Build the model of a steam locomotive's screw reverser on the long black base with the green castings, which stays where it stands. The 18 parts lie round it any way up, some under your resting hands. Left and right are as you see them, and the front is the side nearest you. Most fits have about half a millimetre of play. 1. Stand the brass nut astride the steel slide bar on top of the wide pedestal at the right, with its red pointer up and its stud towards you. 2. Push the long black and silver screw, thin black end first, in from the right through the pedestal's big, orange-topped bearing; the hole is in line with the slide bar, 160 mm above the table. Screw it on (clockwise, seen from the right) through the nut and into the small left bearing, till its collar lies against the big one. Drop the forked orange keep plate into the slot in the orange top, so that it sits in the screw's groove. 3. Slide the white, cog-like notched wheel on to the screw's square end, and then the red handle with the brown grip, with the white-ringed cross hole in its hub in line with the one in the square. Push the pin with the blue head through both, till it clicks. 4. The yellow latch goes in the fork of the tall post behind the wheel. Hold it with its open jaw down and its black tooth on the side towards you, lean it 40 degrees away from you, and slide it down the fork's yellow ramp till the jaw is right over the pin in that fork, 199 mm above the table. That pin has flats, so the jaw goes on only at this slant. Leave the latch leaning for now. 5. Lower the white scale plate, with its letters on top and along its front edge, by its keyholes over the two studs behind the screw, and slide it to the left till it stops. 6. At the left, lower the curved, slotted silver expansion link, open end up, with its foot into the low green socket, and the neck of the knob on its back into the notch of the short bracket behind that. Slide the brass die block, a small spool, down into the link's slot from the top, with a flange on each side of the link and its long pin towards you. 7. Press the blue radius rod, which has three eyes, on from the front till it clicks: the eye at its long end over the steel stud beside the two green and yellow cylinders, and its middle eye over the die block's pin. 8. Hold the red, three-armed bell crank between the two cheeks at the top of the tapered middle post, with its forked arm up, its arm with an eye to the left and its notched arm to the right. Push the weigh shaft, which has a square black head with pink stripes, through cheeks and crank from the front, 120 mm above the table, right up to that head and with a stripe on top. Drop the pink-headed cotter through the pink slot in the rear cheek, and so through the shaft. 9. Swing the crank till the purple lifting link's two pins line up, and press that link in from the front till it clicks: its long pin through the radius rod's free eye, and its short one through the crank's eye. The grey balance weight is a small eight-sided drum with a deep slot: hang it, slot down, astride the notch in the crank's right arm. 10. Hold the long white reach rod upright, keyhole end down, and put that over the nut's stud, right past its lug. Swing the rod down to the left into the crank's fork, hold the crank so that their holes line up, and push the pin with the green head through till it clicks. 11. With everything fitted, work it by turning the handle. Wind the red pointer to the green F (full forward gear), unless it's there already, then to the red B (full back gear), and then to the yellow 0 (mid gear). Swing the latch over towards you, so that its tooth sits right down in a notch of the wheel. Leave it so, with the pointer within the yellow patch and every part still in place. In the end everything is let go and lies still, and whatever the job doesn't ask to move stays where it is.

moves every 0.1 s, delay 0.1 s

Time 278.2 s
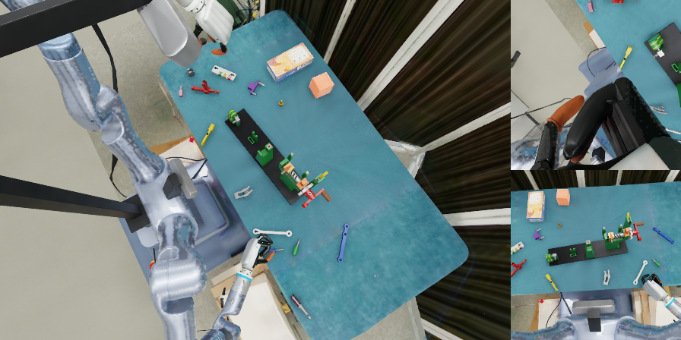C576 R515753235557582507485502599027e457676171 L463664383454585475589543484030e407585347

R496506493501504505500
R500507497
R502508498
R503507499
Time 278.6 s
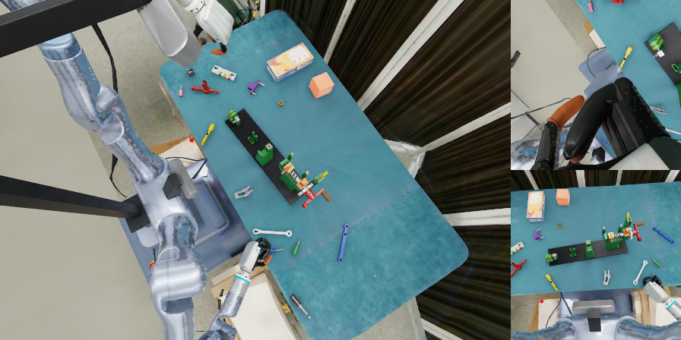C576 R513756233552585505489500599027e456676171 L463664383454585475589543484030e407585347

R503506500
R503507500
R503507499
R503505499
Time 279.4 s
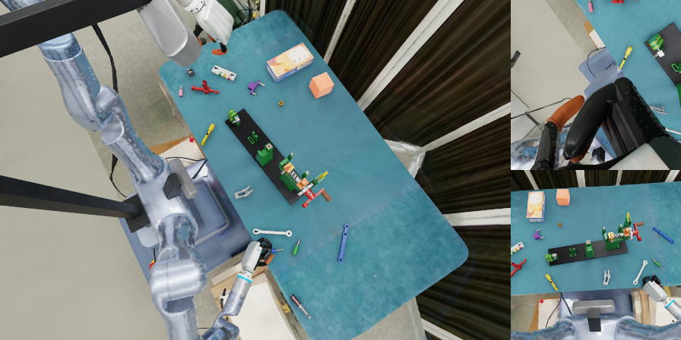C576 R515760233552585505489500599027e458680173 L463664383454585475589543484030e407585347

R503502500501501501500
R504504500
R503504500
R502504500
R503503501
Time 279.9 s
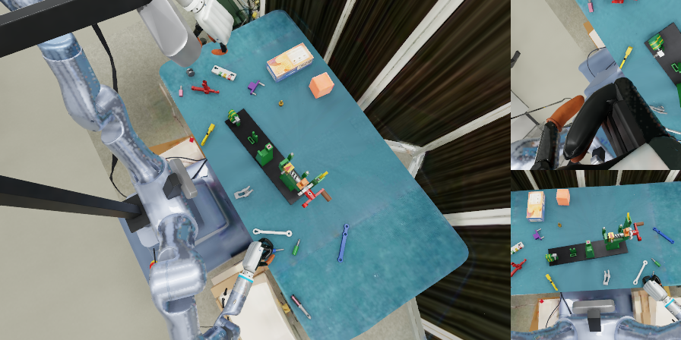C576 R516761232551586506490499600027e459682174 L463664383454585475589543484030e407585347

R503503501
R502502500
hold
hold
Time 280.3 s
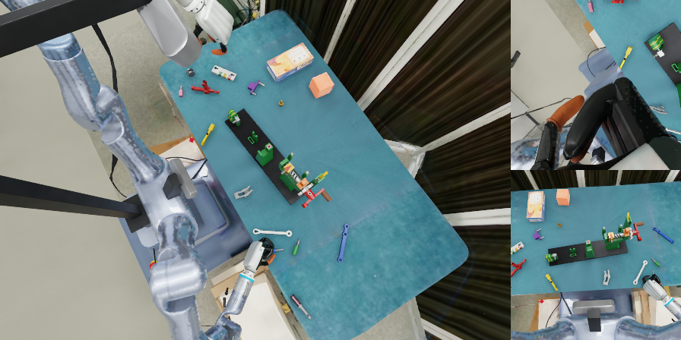C576 R517762233551586506490499600027e460683175 L463664383454585475589543484030e407585347

hold
R501500500500501500489
R502501500500501500489
R501501500500500500482
R500501500500500500486
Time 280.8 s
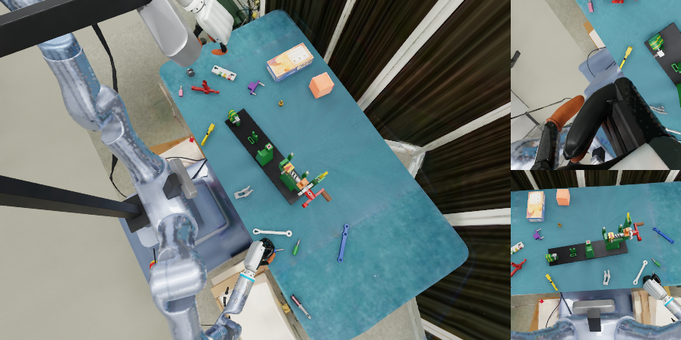C576 R517763233551586505491499600015e460683175 L463664383454585475589543484030e407585347

R500500500500500500491
R499500500500500500491
R499500500500500500491
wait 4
R500488500
R500476501
R505469504499501507491
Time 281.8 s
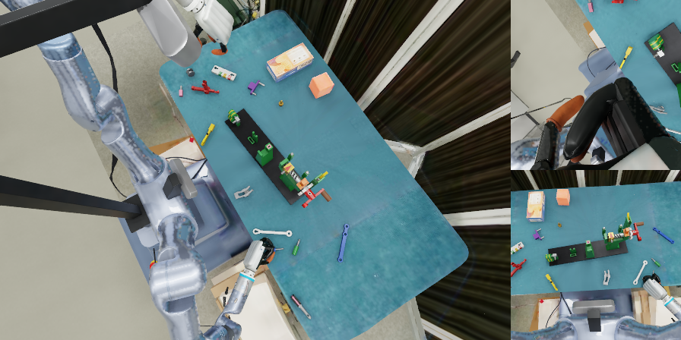C576 R517759234551586506491498600013e460680173 L463664383454585475589543484030e407585347

R509466509499502514491
R511468512499503516491
R511475513498504518491
R512476516498504518491
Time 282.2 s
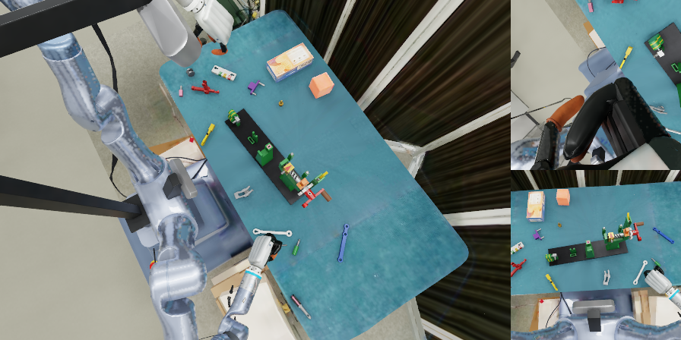C576 R520746239532594505495496600013e463663166 L463664383454585475589543484030e407585347

R513475517499505517491e520469498
R513477517499506517491e519473501
R514477516499506515491
R513477517499507515491
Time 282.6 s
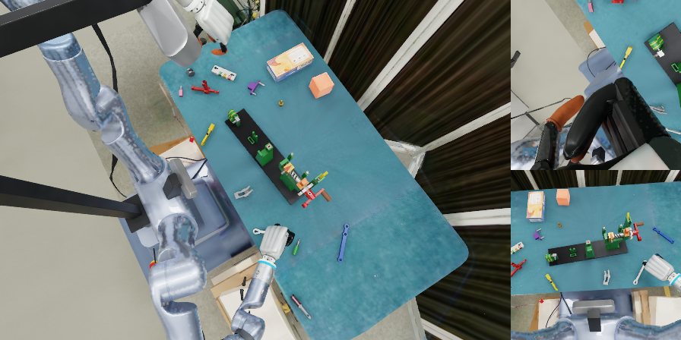C576 R524736246506600504505495600013e472650165 L463664383454585475589543484030e407585347

R513477518500508516492
R513477519500509515492
R513478519500510515492
R512479520501510515492
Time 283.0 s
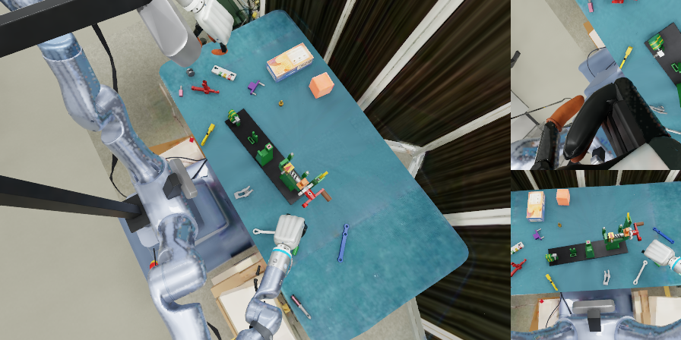C576 R529727254482598506520497598013e482640169 L463664383454585475589543484030e407585347

R513479519501510514492
R512479520502511513492
R512480520502512512492
R511481520502513513492
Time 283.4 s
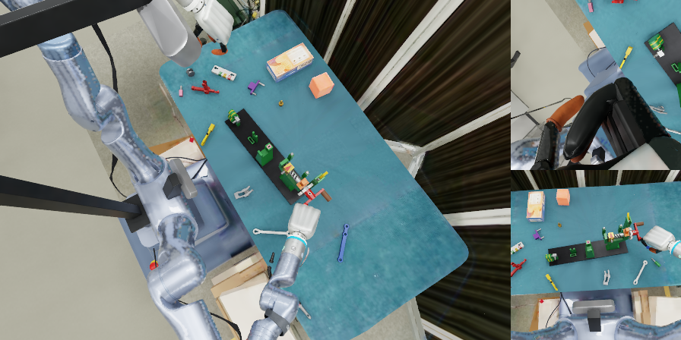C576 R534718262463592514536500593013e490634174 L463664383454585475589543484030e407585347

R512482520503513512492e516494513
R514482520504513511492
R516483518502512508492
R513483520504514510492e513515508
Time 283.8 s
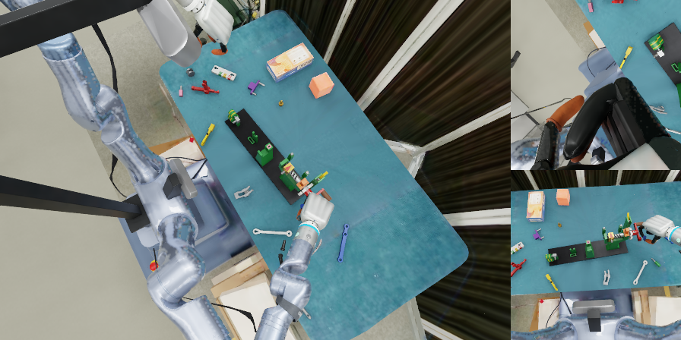C576 R539711271451582528554503584013e496634179 L463664383454585475589543484030e407585347

R512485520505514510492e513518508
R512486520506515509492
R512487519506514507492
R508492511503508503492
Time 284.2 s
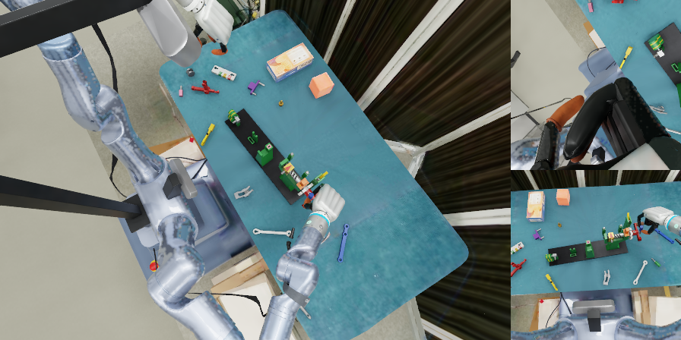C576 R544705279447571547571506570013e501640183 L463664383454585475589543484030e407585347

R507500509503507503492
R507505511505509504492
R506505510504507503492
R503506505501503501492
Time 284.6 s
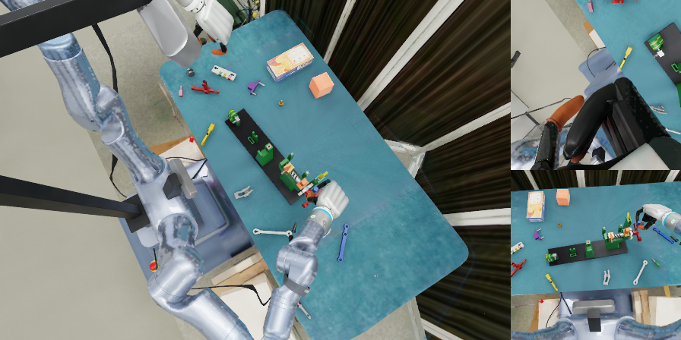C576 R546705283450565557579507562013e504646185 L463664383454585475589543484030e407585347

R502507501
R501508499
R501508499
R500508499
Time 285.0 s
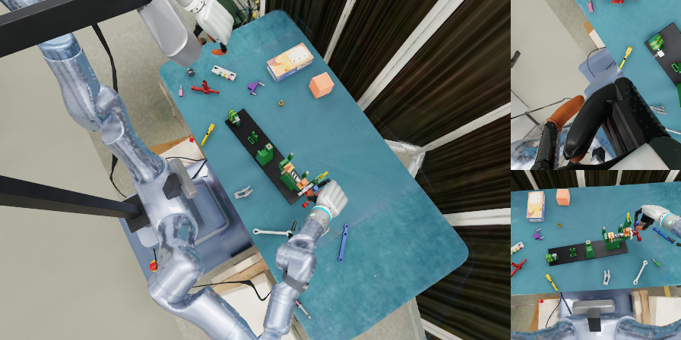C576 R547707284450564558579507560013e505650186 L463664383454585475589543484030e407585347

R500507500
R500506500
R501503499
R501502499
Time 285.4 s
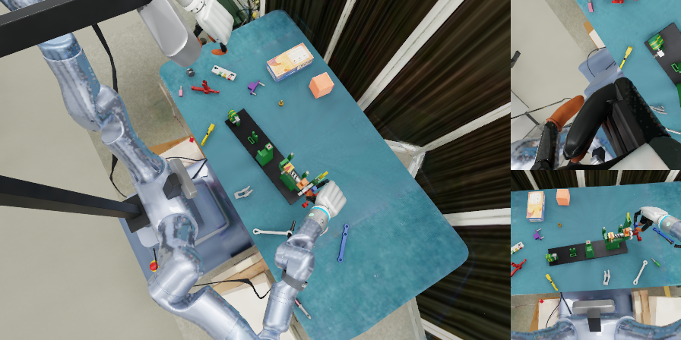C576 R546710284450564558579506561013e505652186 L463664383454585475589543484030e407585347

hold
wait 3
R502501500499501501492
R502502500499501503492
R502502501498501504492
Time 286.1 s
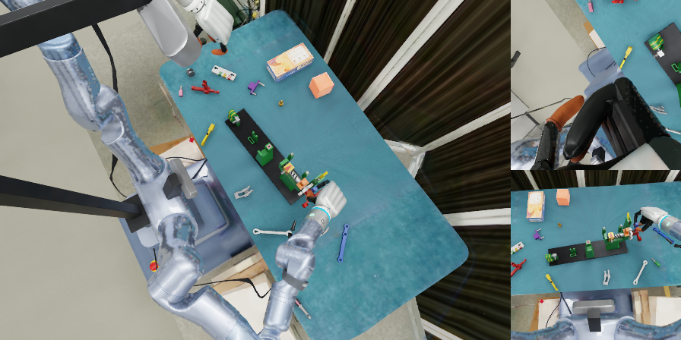C576 R547710284450564558580508560013e505652187 L463664383454585475589543484030e407585347

R502502501498500504492
R501501501
R500502501
R499502501
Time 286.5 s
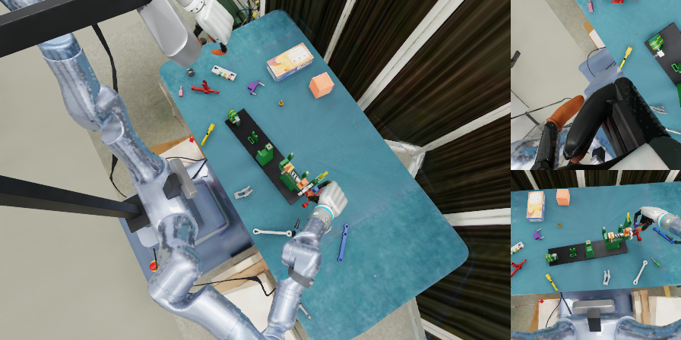C576 R548712284448563557580513559013e507650188 L463664383454585475589543484030e407585347

R500502500
R500502500
R500503500
R500503500
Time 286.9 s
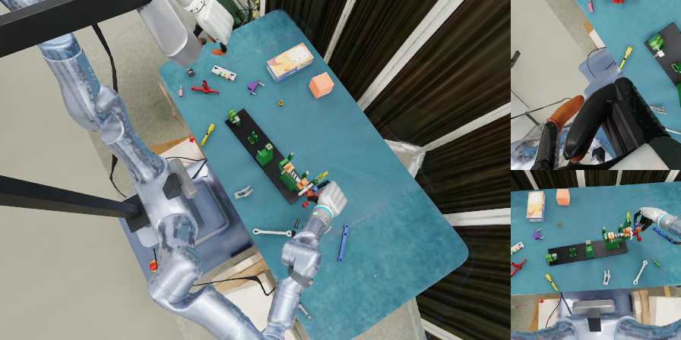C576 R547712284447563557579512559013e507650188 L463664383454585475589543484030e407585347

R500503500
R500503500
R500503500
R499504499
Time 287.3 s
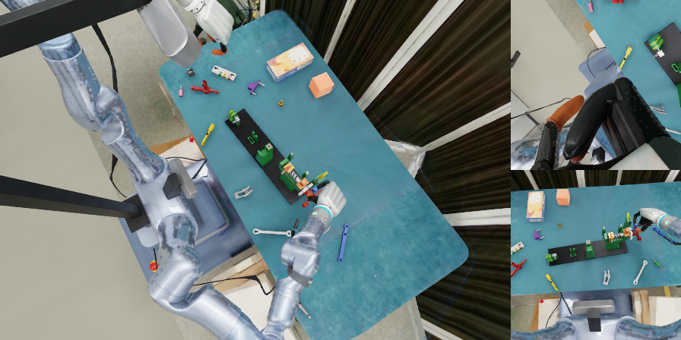C576 R547713284447563557579512559013e507652188 L463664383454585475589543484030e407585347

R499505499
R499506499
R499506499
R499505499
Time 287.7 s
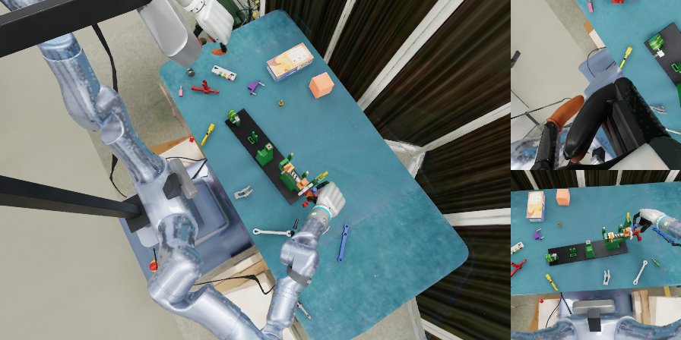C576 R547715284448563557579512560013e506653188 L463664383454585475589543484030e407585347

R499504499
R499504499
R499505499
R499506499
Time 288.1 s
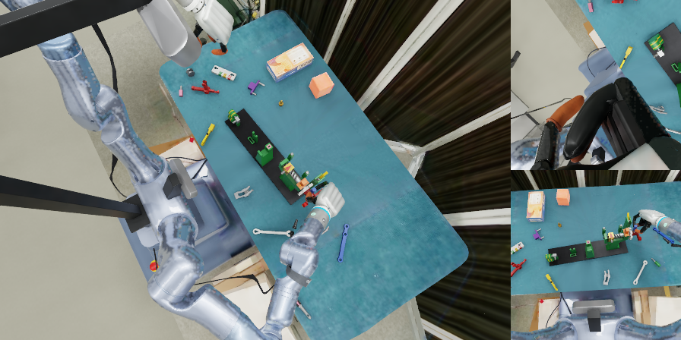C576 R547716284448563557579512560013e506654188 L463664383454585475589543484030e407585347

R499507499
R499507499
R499507499
R500505500
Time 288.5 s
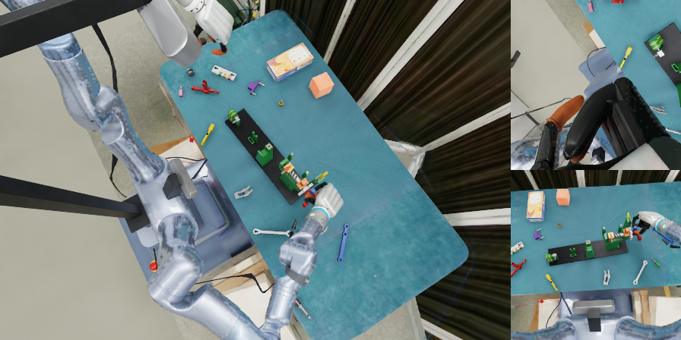C576 R547719284448563557579512559013e506656188 L463664383454585475589543484030e407585347

R500502500
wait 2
R500501500
R500502500
R499503500
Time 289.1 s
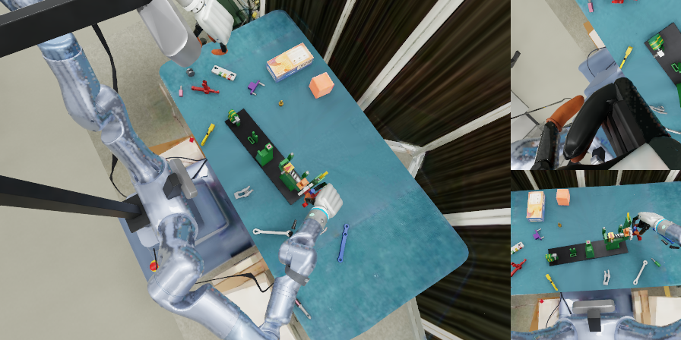C576 R547720284448563557580512559013e505657188 L463664383454585475589543484030e407585347

R499504499
R499503499
R498503499
R498503499
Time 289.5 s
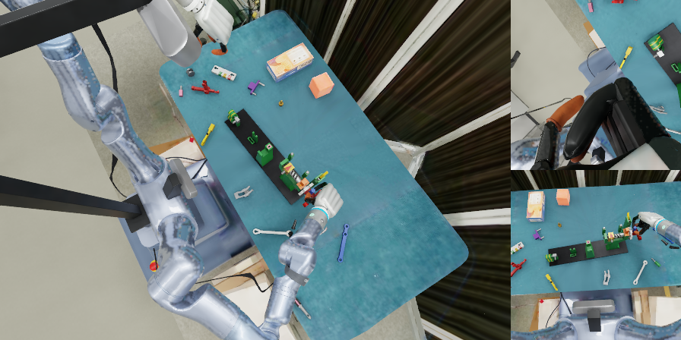C576 R547720284448563558580511560013e505657188 L463664383454585475589543484030e407585347

R498503499
R498503499
R498503499
R498503499
R498503499
R498501498
R499499498
R499500498
hold
R500500500
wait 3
R499501499
R499502499
R499503499
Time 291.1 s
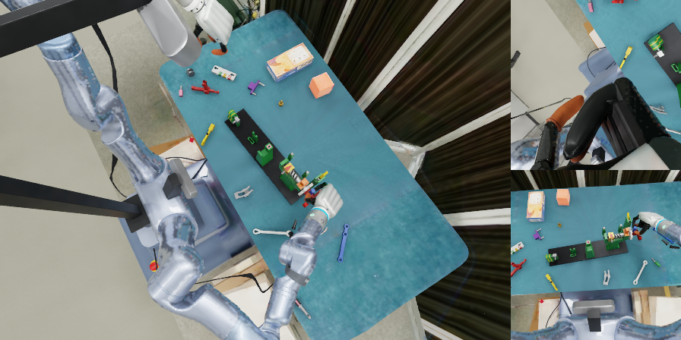C576 R547720284448563557580512559013e505657188 L463664383454585475589543484030e407585347

R498504499
R498504499
R498504498
R498503498
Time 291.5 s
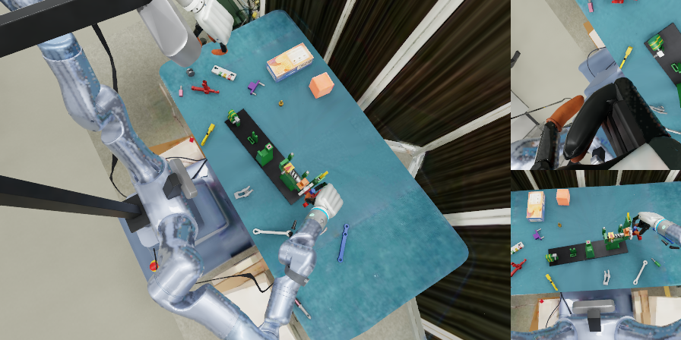C576 R547720284448563558580511560013e505657188 L463664383454585475589543484030e407585347

R498503498
R498504498
R498504498
R498503498
R498503498
R498504498
R498503498
R498503498
R498503498
R498503498
R499503499
R499503499
R499502499
R498502499
R498502499
R497502499
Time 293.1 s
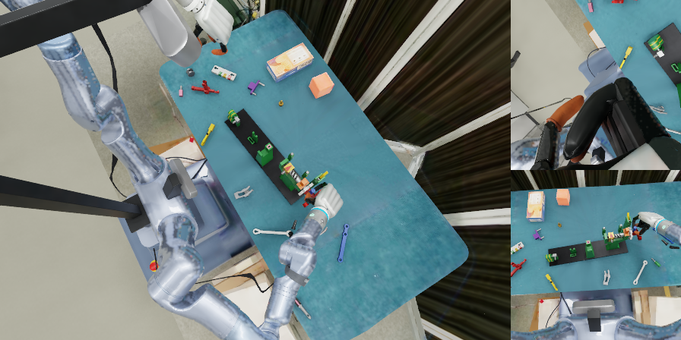C576 R547720284448563558580512559013e505657188 L463664383454585475589543484030e407585347

R497502499
R497502498
R498502498
R498502498
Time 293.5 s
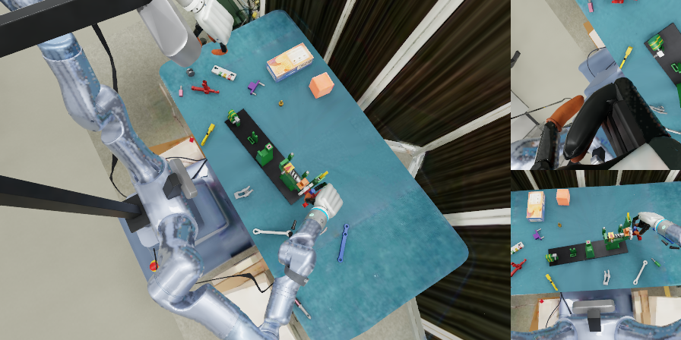C576 R547720284448563557580511560013e505657188 L463664383454585475589543484030e407585347

R498503498
R499504497
R499505497
R499505498
R499505498
R499505498
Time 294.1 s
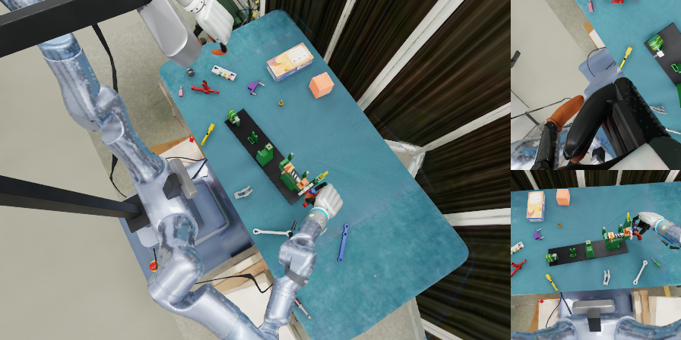C576 R547720284448563558579511560013e505657188 L463664383454585475589543484030e407585347

R499504499
R499503499
R498502498
R498501498
R498501498
R498502498
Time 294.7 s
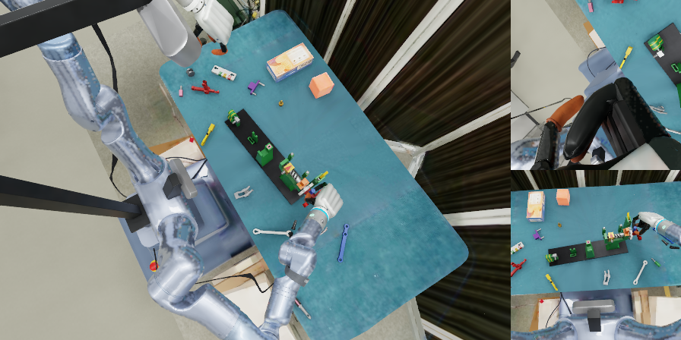C576 R547720284448563558579512560013e505657188 L463664383454585475589543484030e407585347

R498502499
R498504499
R498504498
R498504498
R500500500500500500492
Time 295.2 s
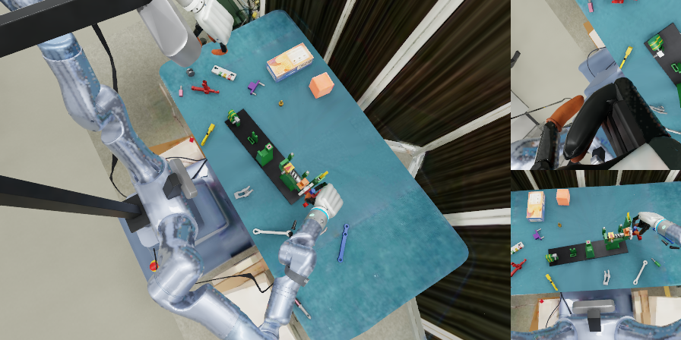C576 R547720284448563558580511560013e505657188 L463664383454585475589543484030e407585347

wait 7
R499500499
R498500498
R498500498
R499501499
R500500500
hold
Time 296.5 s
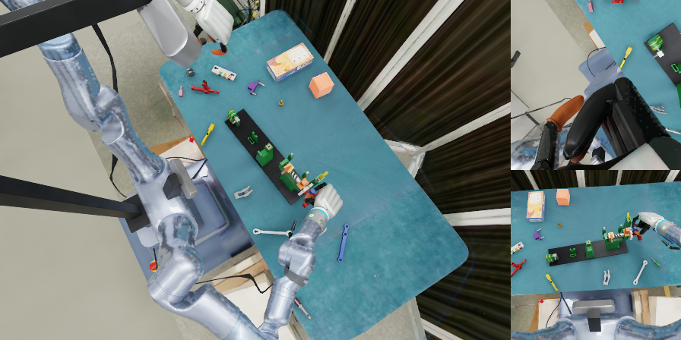C576 R547720284448563558580511560013e505657188 L463664383454585475589543484030e407585347

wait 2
R499501500
R499502500
R499503499
R499504499
R499504499
R498504499
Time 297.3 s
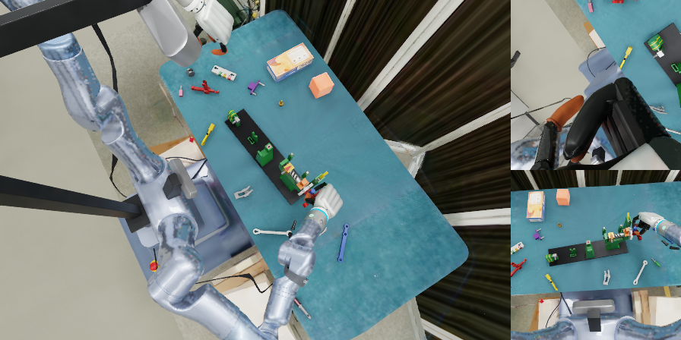C576 R547720284448563558580511560013e505658188 L463664383454585475589543484030e407585347

R498503499
R498503499
R498504498
R498504498
R498503499
R498503499
R498504499499500501514
R498504499499500501513
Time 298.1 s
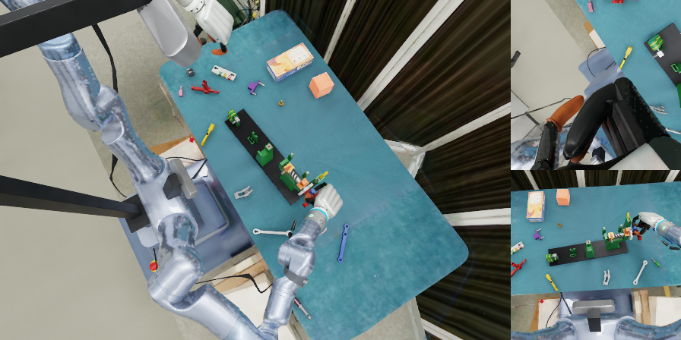C576 R547720284448563558580511560013e505658188 L463664383454585475589543484030e407585347

R498503498499500501509
R500501500
hold
hold
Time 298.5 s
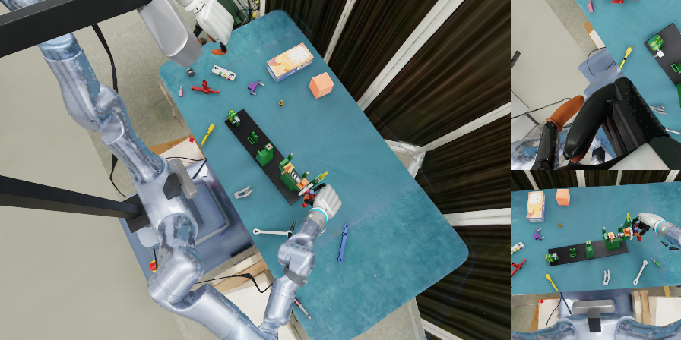C576 R546721283447563557579512559015e505657188 L463664383454585475589543484030e407585347

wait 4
R506492494 L499506497501504501500
R511485487 L498513495502507502500
R511478480 L496519492503510504496
R508474477 L495522492503511505500
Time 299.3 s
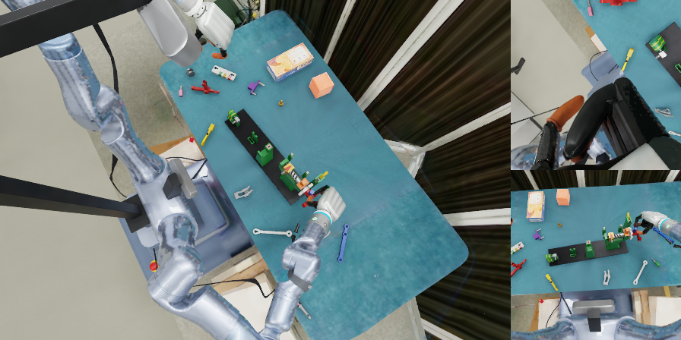C576 R549717280447563556579512560015e504652186 L463667382451585481587545479030e408585347

R506475479 L496519492502510504500
R503475480 L495520492501510503500
R502473478 L495523491501512503500
R501472477 L495524490500511503500
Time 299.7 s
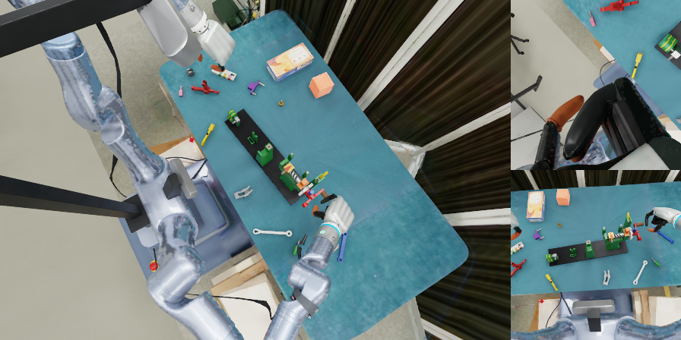C576 R550707271447564556579512560015e500638181 L461676379445583493580550466030e410586348

R500472477 L495526489499511502495
R500472477e480482489 L494528489498512501495
R500472478e481490489 L494527489497511501500
R500472478 L494529488496510499500
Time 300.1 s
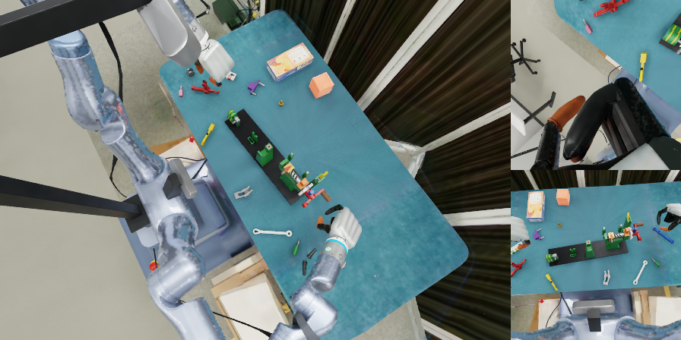C576 R551696261448564556579512561016e492629177 L459687375443582503571551452025e413588350

R500473477 L493533486495510497500
R499473477 L492533486494509498500
R499475479 L493532486494507496500
R499477480 L493533486494505494500
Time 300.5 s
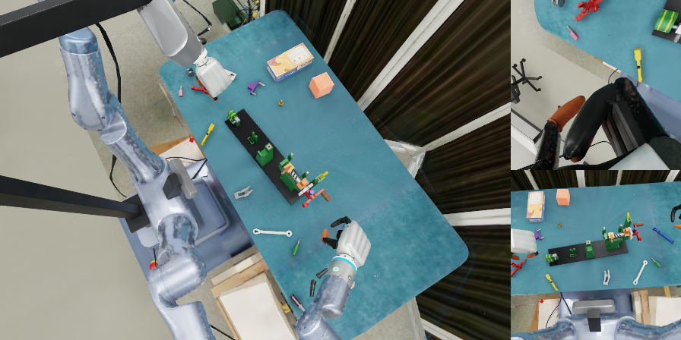C576 R551685252448564557579512560016e485628173 L456700370447585507564545438025e417592357

R499478481 L491534486494504493500
R499486488 L494521490495502496500
R499490492 L494521490496499496500
R499490491 L496528488497500491500
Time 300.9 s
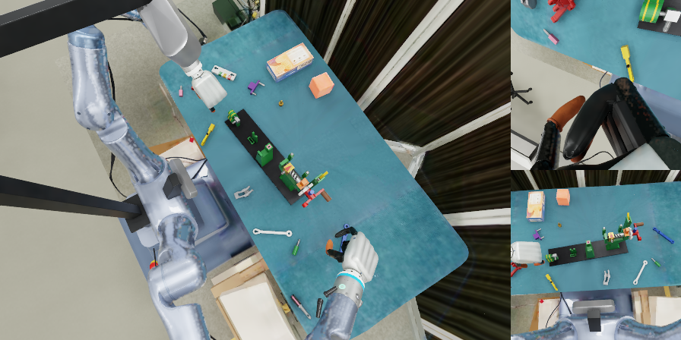C576 R551677246448563557579512560016e482628172 L454711366456590505563535431025e418598365

R500488490e498503498 L490534485495499491500
R499493494e499504498 L494521490496498495500
R500498497 L494521489498496494500
L495528488500496489500
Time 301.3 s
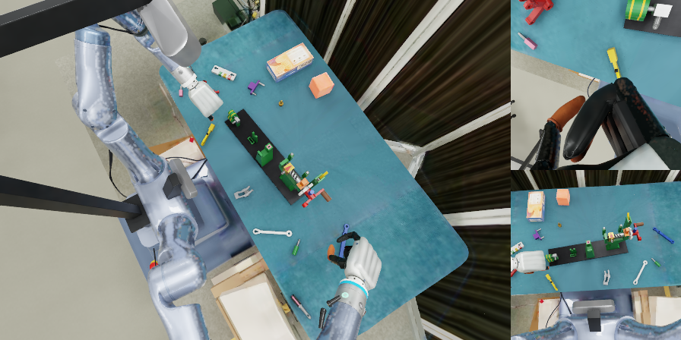C576 R551674243448563557579512560016e482628171 L452722362468595503567525430025e416607373

L489533485498493491500
L491532485500492490500
L492533483501490490500
L492527485500491493500
